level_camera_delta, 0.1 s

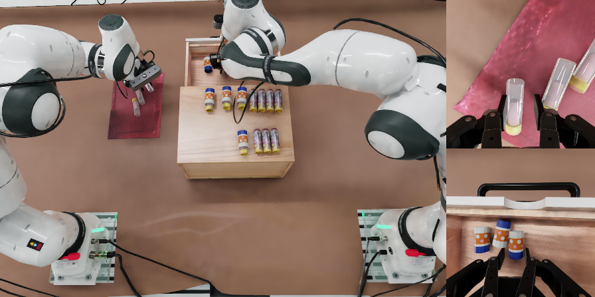R -9 907 598, -13 98 12, 99 13 5, 45. L -334 1016 608, 0 100 1, -79 1 -61, 35. Camera 1046, -3 95 32, 100 3 0

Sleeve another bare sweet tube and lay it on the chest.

R500500500500500500501 L491512523498500501501
